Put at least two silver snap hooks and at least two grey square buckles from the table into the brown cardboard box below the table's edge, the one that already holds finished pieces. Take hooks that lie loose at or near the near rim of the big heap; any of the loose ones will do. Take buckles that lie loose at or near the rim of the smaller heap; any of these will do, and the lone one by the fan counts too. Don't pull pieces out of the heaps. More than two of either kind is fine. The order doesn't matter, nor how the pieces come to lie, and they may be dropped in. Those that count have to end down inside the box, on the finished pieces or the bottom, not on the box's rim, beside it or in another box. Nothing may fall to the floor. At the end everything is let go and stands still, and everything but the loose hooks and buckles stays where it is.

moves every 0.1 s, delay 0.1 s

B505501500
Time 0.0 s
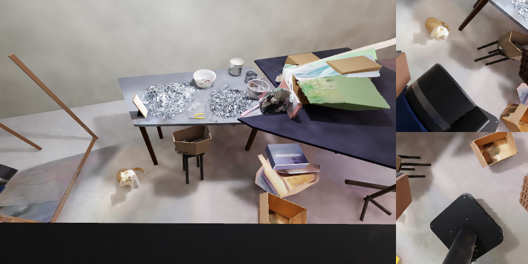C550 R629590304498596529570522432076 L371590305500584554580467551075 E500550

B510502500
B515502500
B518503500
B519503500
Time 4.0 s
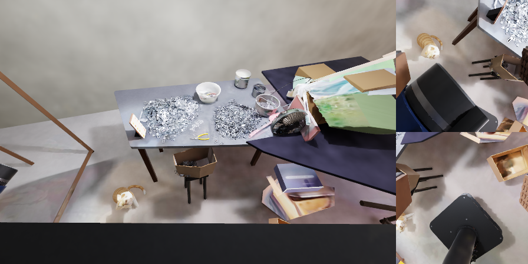C551 R625585308498596529571522433076 L367586309500584554580467551075 E500550

B519503500
B519503500
B519504500
B519504500
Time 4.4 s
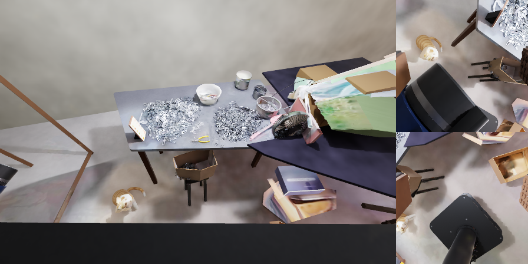C551 R624585309498596529570522432076 L365585310501584554580467550075 E500550

B519504500
B519504500
B519503500
B519503500
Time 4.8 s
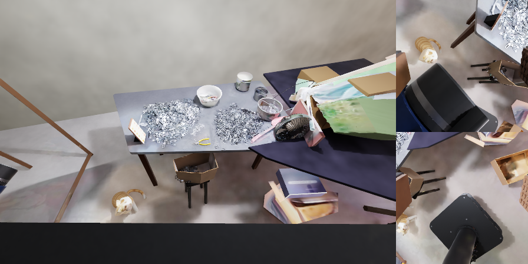C551 R628584306498596529570522432076 L370584308501584554580467550075 E500550

B519503500
B519504500
B518504500
B518504500
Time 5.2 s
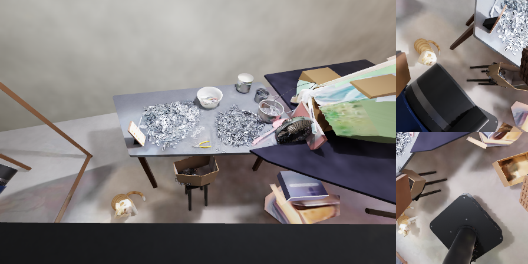C550 R624587305499596529570522432076 L365588308501584554580467550075 E500550

B518503500
B519503500
B519503500
B519504500
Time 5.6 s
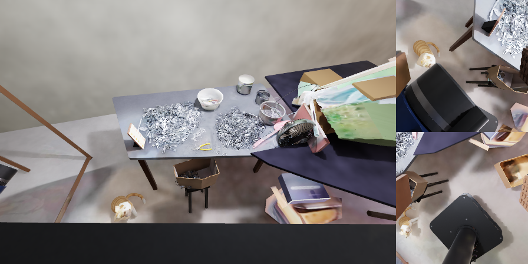C551 R628584305498596529570522432076 L370584307501584554580467550075 E500550

B519504500
B519504500
B519504500
B519503500
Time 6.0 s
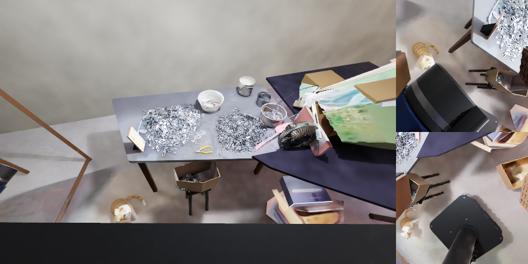C550 R628584308499596529570522432076 L370584311501584554580467550075 E500550

B519503500
B519503500
B519504500
B519504500
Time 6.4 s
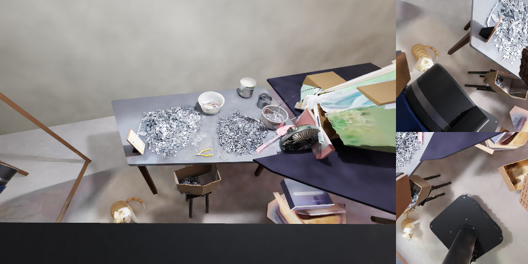C551 R626584305498596529570522432076 L367584307501584554580467550075 E500550

B518504500
B518503500
B518503500
B519503500
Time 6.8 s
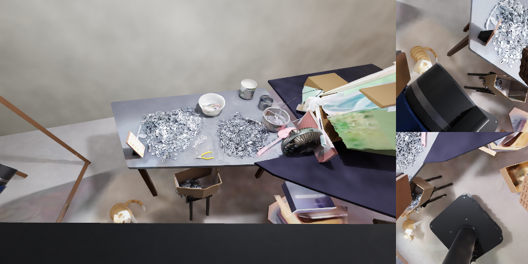C550 R628585307498596529571522433076 L370585307500584554579467551075 E500550

B519504500
B519504500
B519504500
B519503500
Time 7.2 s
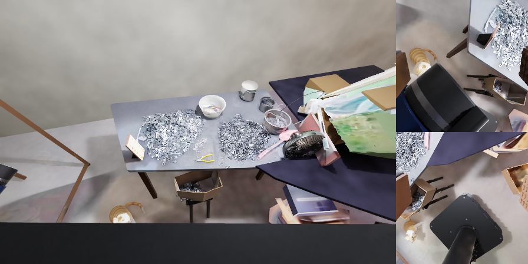C551 R626585307498596529571522433076 L368585306500584554579467551075 E500550

B519503500
B519503500
B519504500
B519504500
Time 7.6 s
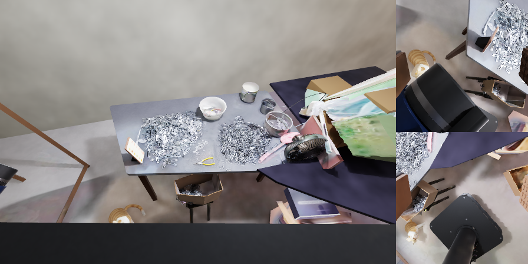C551 R626587307498596529571522433076 L368587307500584554579467551075 E500550

B519504500
B519504500
B514503500
B509502500
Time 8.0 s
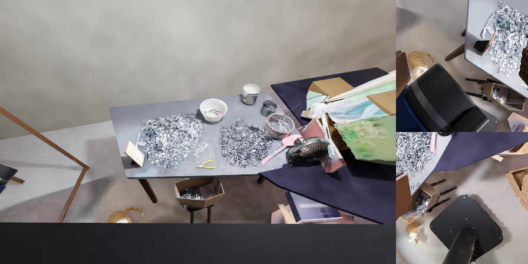C550 R626584309498596529570522432076 L367584309500584554580467551075 E500550

hold
hold
hold
hold
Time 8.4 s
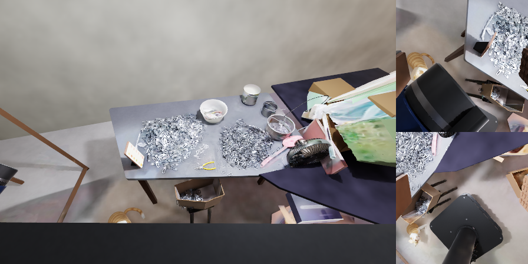C550 R621583309498596529570522432076 L362583311501584554580467550075 E500550

L499500500
L494498501500498501500
L488495503500496501500
L481493504500495502500
L476490504500493503500
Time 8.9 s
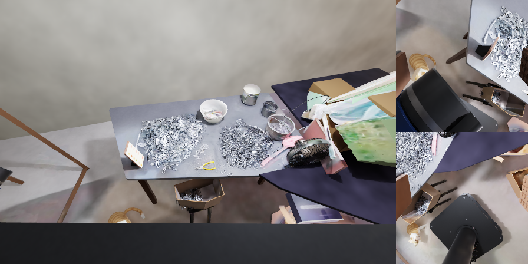C550 R621583309498596529570522432076 L358582312497584554578468554075 E500550

L473486506500492503500
L469482507500491504500
L467479508499490504500
L467475511500490505500
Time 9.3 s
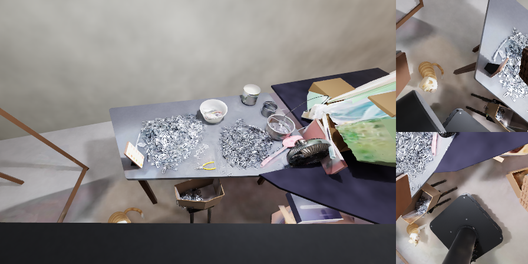C550 R621583309498596529570522432076 L345573316485583554570471565075 E500550

L468472513500491506500
L471468518501490505500
L475466522501490506500
L480465528500492506500
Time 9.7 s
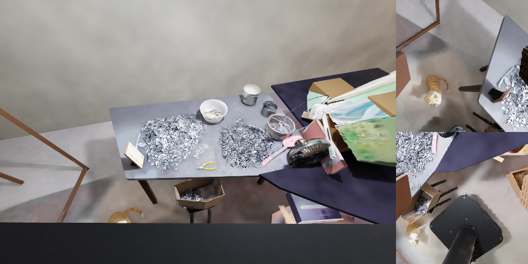C550 R621583309498596529570522432076 L332560324471580552561474574075 E500550

L487466534500493505500
L495470540501493505500
L503475547501494505500
L512482552500496503500
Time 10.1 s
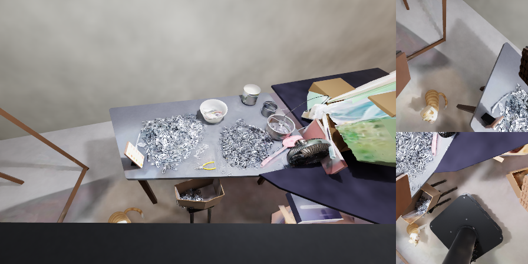C550 R621583310498596529570522432076 L330546342460577551554475580075 E500550

L521492557499497502500
L529504561499497501500
L538518563498498499500
L545532562497498498500
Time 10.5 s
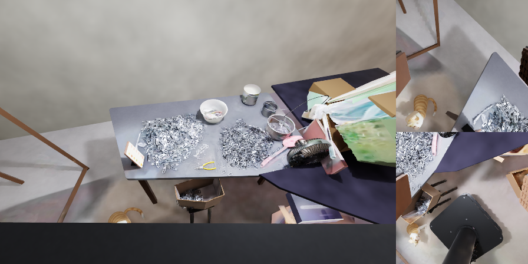C550 R621583310498596529570522432076 L343547369459577549550474583075 E500550

L550547559496498497500
L555561554495499495500
L559574546495498494500
L562586537494497493500
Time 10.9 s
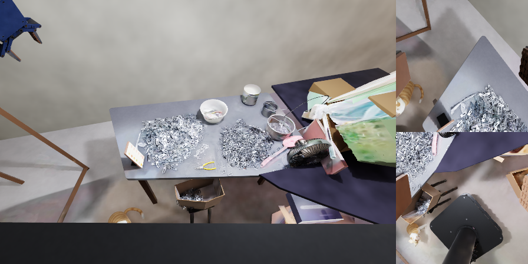C550 R621583310498596529570522432076 L364568391463582544545474585075 E500550

L563596525493496491500
L563602513492495491500
L562605501491495491500
L561605489491495490500
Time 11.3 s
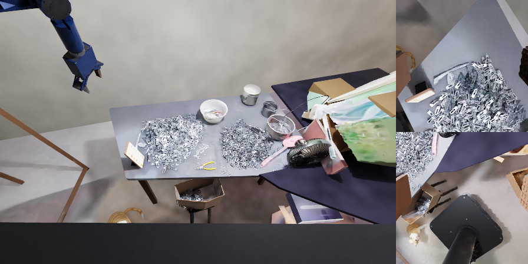C550 R621583309498596529570522432076 L395615401475591532533477592075 E500550

L558603478491494490500
L555598470491492491500
L552592463491492492500
L549583458492493492500
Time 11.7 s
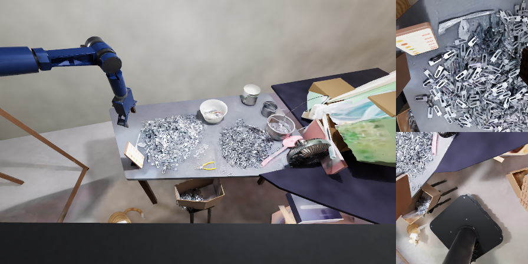C550 R621583309498596529570522432076 L420657389486598517518485597075 E500550

L544574456492493492500
L539564456492493493500
L534553459493493495500
L528543464494494496500
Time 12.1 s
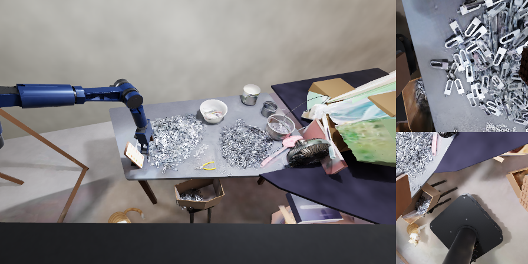C550 R621583309498596529570522432076 L437685371496600505505495600075 E500550

L523532470496496496500
L516522478497497498500
L508512488
L503505496
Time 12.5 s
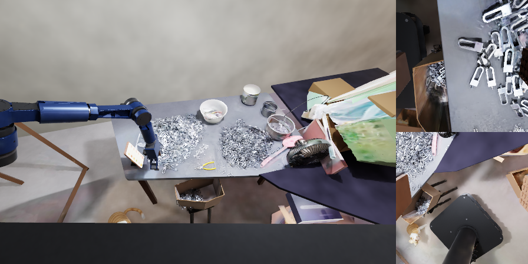C550 R621583309498596529570522432076 L444695361499600500499500600075 E500550

hold
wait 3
R501500501
R502498504500502500500
R504495507499503500500
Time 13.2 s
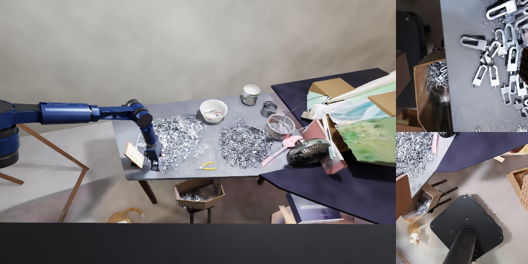C550 R621583310498596529570522432076 L444696361499600500499500600075 E500550

R507492511499504499500
R509490516499506499500
R509489521499506499500
R508488525499507499500
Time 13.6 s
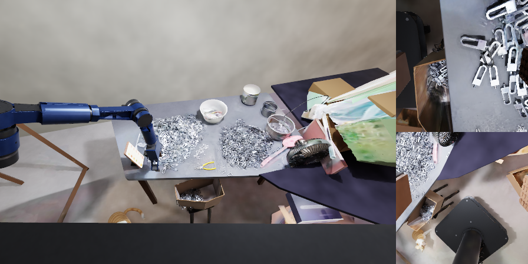C550 R624579316501596528564521426076 L444696361499600500499500600075 E500550

R506488529499508499500
R504489535498508498500
R502491540498509498500
R497495544498509498500
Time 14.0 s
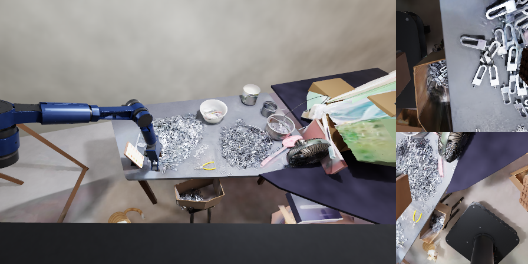C550 R626574330505596527554520418076 L444696361499600500499500600075 E500550

R492500548498508498500
R487506552498508498500
R482515555498508498500
R476524555498508499500
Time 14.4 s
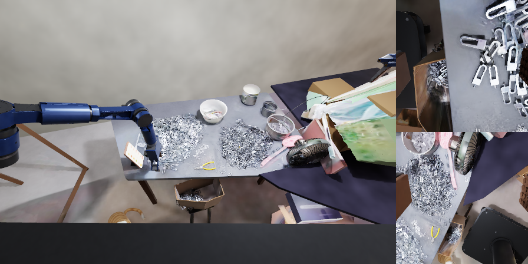C550 R622574353511597524542517411076 L444696361499600500499500600075 E500550

R471534554498508499500
R466545552497507499500
R460555547497506500500
R456564541497506501500
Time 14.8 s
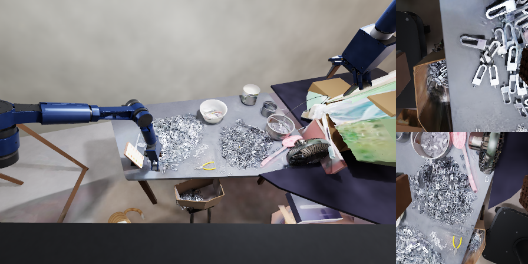C550 R606593379514597520528515405076 L444696361499600500499500600075 E500550

R454573533496505501500
R451580524496505501500
R449584515496505502500
R449587505496504503500
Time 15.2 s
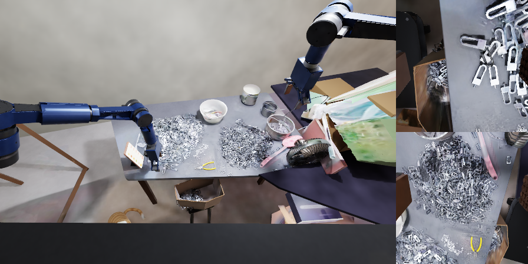C550 R588621391513598515520512403076 L444696361499600500499500600075 E500550

R449587495496505503500
R450585486496505503500
R451582479495504503500
R454576473495503503500
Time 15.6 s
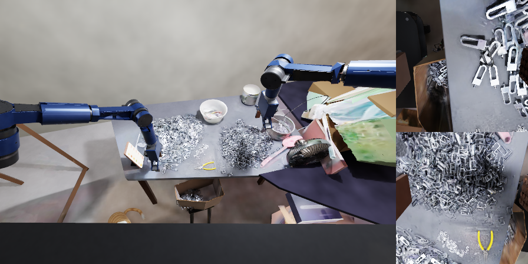C550 R566658389508599509511508401076 L444696361499600500499500600075 E500550

R457568469496503504500
R462560467496504504500
R467552468496503503500
R471543471497502502500
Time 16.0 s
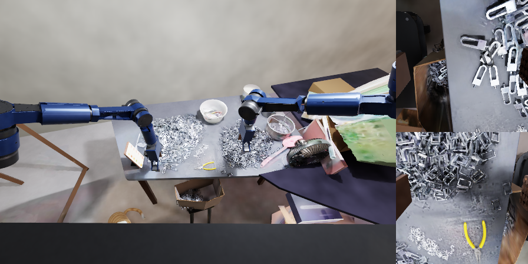C550 R549685377503600503504503400076 L444696361499600500499500600075 E500550

R477533475498502502500
R483523481498501502500
R491513489
R497505496
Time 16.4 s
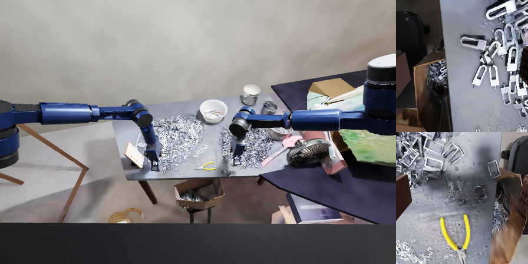C550 R539698368500600500502500400076 L444696361499600500499500600075 E500550

hold
hold
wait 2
R500505498500498500460 L500504500500492499460
R500509497500496500460 L500509500500484499460
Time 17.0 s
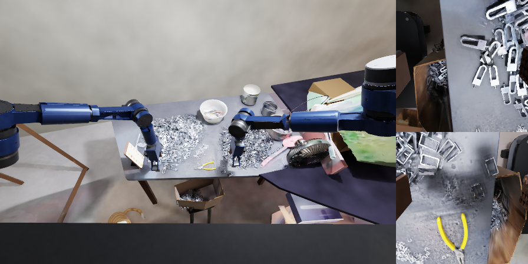C550 R539698368500600500502500400071 L444696361500600500496500600070 E500550

R500510496500495500465 L500511500500484500465
R500510496500495500484 L501511500500484500483
R500510496500495500500 L500511500499483500500
R500510497500495500500 L500511500499484500500
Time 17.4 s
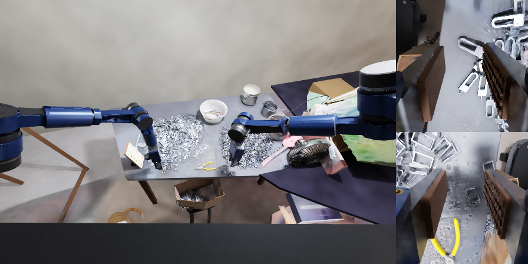C550 R539703366500600500511500401029 L444701361500600500467500595029 E500550

R500510496500495500500 L501511500500484500500
R500509496500495500500 L501511499500484500500
R500509496499495500500 L500511500500484500500
R501510497500495500500 L500511500500483500500
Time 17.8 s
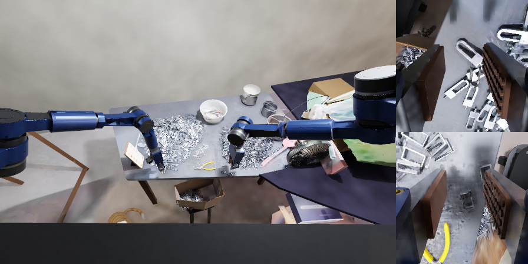C550 R540707365500600500519500402029 L445706362500600500444500583029 E500550

R500510496500495500500 L501511499500483500500
R500510496500495500500 L501510500500485500500
R500506498 L500506500500492500500
R500505497500497499500 L500506499500492500500
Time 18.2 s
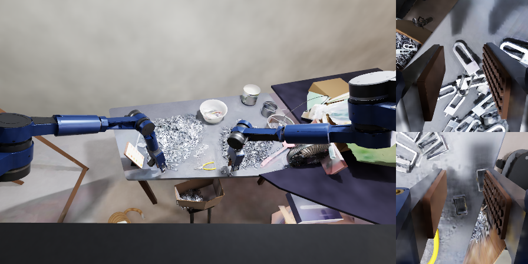C550 R539710364500600500525500403029 L445709362500600500429500570029 E500550

R500506498500496500500 L501508500500488500500
R500506497499497500500 L501507500500490500500
R501506498500498500500 L501506500500491500500
R499506498500497500500 L501506500500491500500
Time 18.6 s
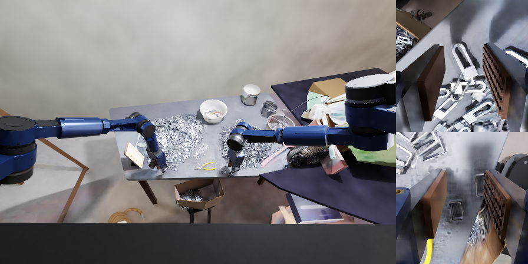C550 R540713363500600500530500405029 L445712362500600500419500558029 E500550

R500505497500497500500 L501506500500491500500
R501504498500498500500 L500505500500492500500
R500504498 L501504500500494500500
R500504498500498500500 L501504501500494500500
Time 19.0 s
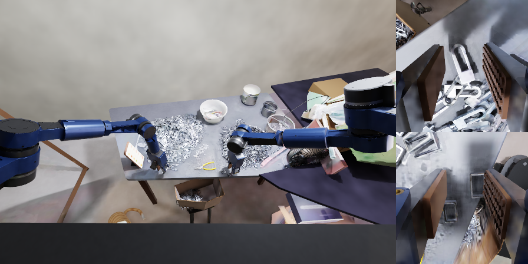C550 R540714362500600500533500406029 L445714362500600500412500547029 E500550

R500504498 L501504501499494500500
R500503498499498499500 L501504500499495500500
R500503498 L501503500500495500500
R499504500 L502504501500496500500
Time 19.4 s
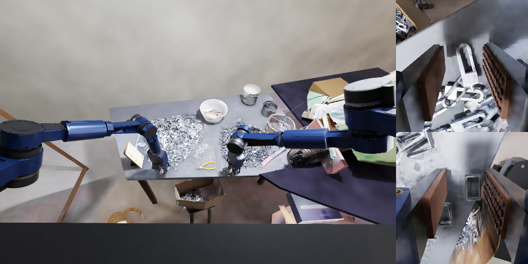C550 R540715361501600500536499407029 L446715362500600499408501539029 E500550

R500502499500499500500 L500502501500497500500
R500502499 L501502500500497500500
R500502499500499500500 L501503501500497500500
R500502498 L501502501500496500500
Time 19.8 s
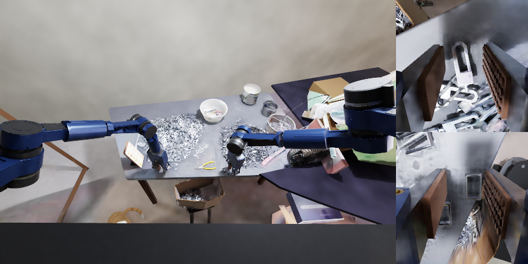C550 R548716357500600500536500407029 L454716360500600500406500535029 E500550

R500502499500498500500 L501502501500496500500
R500503499 L502502501500497500500
R500503498 L501503501500496500500
R500502498500499500500 L501503501500496500500
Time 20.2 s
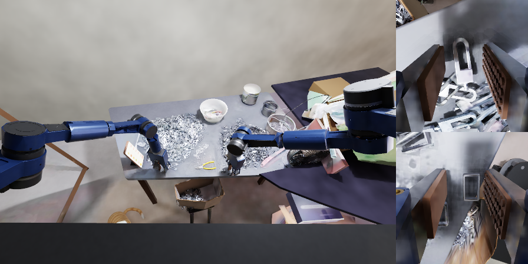C550 R548717357500600500538500408029 L454716361500600500405500530029 E500550

R500502498 L501502500500497500500
R500502499500499500500 L502502500500497500500
R500502499 L501502501
hold
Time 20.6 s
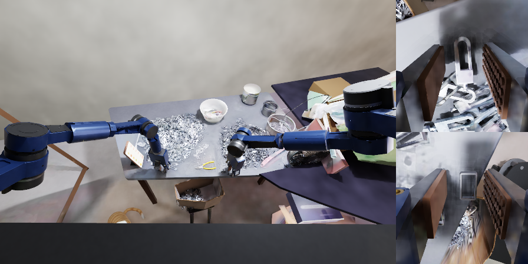C550 R548717356500600500539500408029 L454717361500600500403500525029 E500550

hold
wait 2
R500502500 L500501500500499500500
R500503500 L500502500
R500503499 L500503500
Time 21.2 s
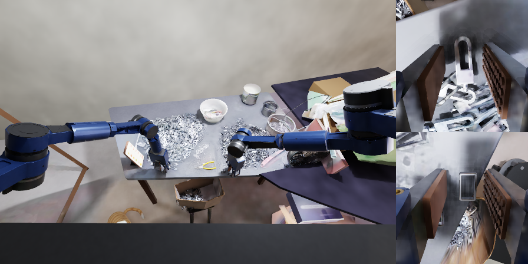C550 R548718356500600500539500408029 L454717361500600500403500524029 E500550

R499503500 L500503500500499500500
R499502500 L500503500
R500503500 L500503500
R500502500 L500502500
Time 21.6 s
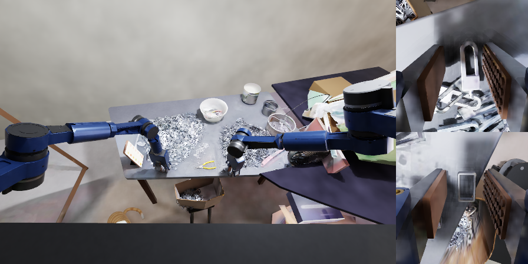C550 R547717356500600500540500408029 L455717360500600499403500524029 E500550

R500502500 L500503500
R500502501 L500503500
R500503500 L500502500
R500503500 L500502500
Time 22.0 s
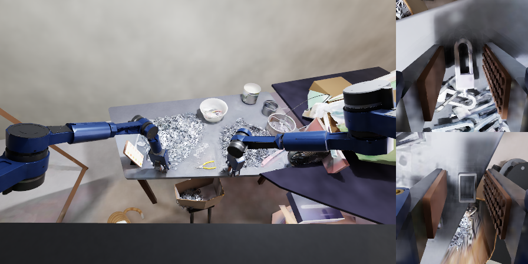C550 R547718356500600500539500408029 L454718361500600500403500524029 E500550

R500503500 L500502500
R500500500 L500500500
R500500500
hold
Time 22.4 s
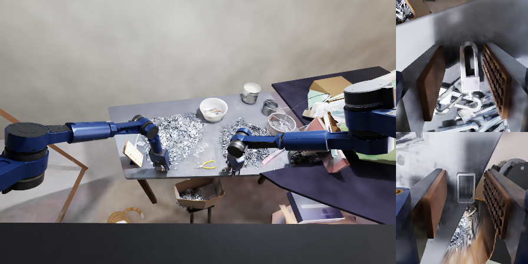C551 R547719354500600500540500408029 L455719357500600499403500523029 E500550

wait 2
R500500500
R500499500
R500499500500500500481 L500500500500500500479
R500500500500500500481 L500500500500500500479
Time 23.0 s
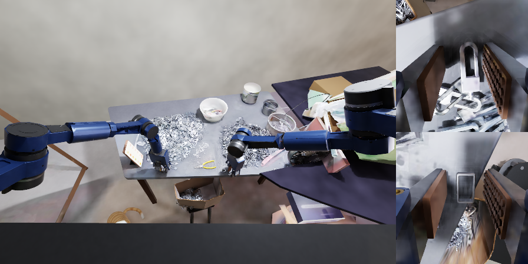C551 R547719353500600500540500409022 L455719358500600499403500523021 E500550

R500501500500500500488 L500501500500500500488
hold
hold
hold
